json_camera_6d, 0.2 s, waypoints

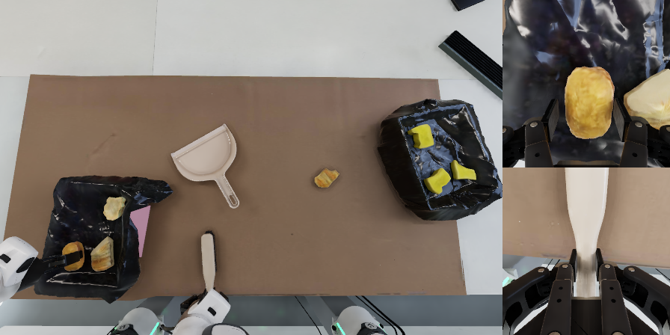R -131 395 658, -2 13 99, 100 -9 3, 24. L -527 260 603, -2 16 99, 97 -22 5, 59. Camera 761, 2 -14 -99
{"right": {"position": [-0.131, 0.395, 0.658], "rotation": [-0.097, -0.986, 0.132, 0.995, -0.093, 0.035], "gripper": 0.024}, "left": {"position": [-0.527, 0.260, 0.603], "rotation": [-0.223, -0.964, 0.148, 0.975, -0.217, 0.053], "gripper": 0.059}}

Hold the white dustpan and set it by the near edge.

{"right": {"position": [-0.128, 0.387, 0.619], "rotation": [-0.106, -0.984, 0.141, 0.994, -0.102, 0.034], "gripper": 0.000}, "left": {"position": [-0.487, 0.234, 0.549], "rotation": [-0.217, -0.966, 0.142, 0.976, -0.212, 0.053], "gripper": 0.066}}
